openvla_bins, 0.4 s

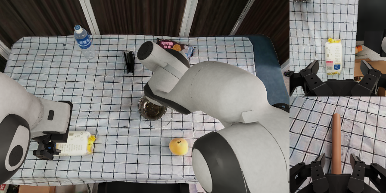R 172 -70 926, 53 25 81, 22 89 -41, 52. L -245 112 586, 2 40 92, -2 92 -40, 85. Camera 888, -2 -40 -92

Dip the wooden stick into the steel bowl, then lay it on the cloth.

129 134 142 129 133 126 155 128 128 128 128 128 128 255
